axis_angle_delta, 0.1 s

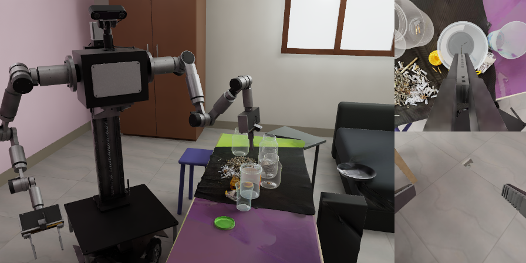R 393 -394 -48, 77 2 -64, 1 -100 -1, 92. L 500 505 245, 12 7 -99, 52 -85 0, 0. Base. Camera 1653 -445 860, -82 47 -34, 50 87 0

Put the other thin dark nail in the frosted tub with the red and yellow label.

right position: 0.0 0.0 0.0
left position: 0.1 0.0 -0.3; rotation: 0.05 0.00 -1.00 0.2; gripper: 0.0
base: 0.0 0.0 0.0
